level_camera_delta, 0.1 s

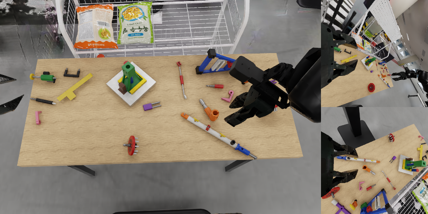R 219 711 274, -34 94 6, 44 11 89, 45. L -401 602 306, 72 38 58, 39 47 -79, 44. Camera 846, 0 92 38, 100 0 0

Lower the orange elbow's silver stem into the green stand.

R495511522500492494499 L500501499500500500501
